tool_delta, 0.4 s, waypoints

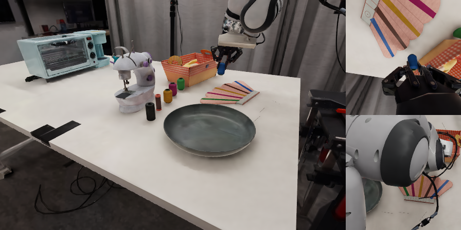R 216 239 874, -9 94 32, -99 -12 6, 29. Camera 320, -1 49 87, 100 3 0

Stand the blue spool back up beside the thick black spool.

R616603425510497485471
